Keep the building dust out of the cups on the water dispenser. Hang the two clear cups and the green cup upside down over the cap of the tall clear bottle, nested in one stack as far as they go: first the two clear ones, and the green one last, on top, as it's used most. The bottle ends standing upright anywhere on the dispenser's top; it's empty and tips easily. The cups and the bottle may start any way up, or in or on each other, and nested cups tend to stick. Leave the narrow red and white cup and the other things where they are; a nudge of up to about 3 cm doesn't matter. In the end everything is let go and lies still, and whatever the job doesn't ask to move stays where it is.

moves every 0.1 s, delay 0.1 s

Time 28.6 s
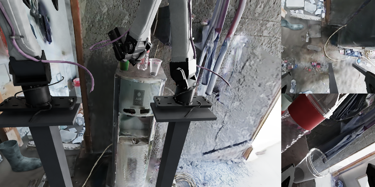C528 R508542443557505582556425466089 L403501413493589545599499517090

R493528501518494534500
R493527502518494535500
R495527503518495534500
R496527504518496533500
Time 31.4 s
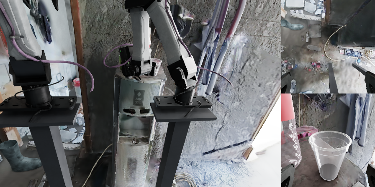C528 R516558444559505581581499441089 L403501413493589545599499517090

R492510505499495503500
R492509505500495503500
R492509505500495503500
R495510507499496503500
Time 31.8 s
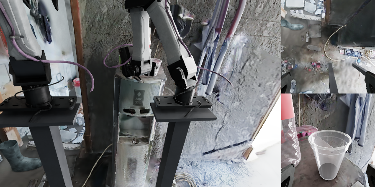C528 R516559444559505581581499441089 L403501413493589545599499517090

R499511509499498502500
R503513514499500502500
R505514518499502502500
R506514519499502502500
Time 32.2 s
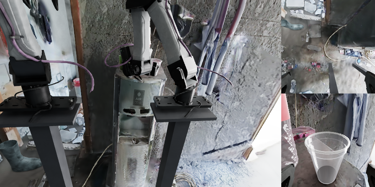C528 R518559445562505578578500438089 L403501413493589545599499517090

R507513519498502502500
R507514518498502501500
R505514517497501501500
R501514513
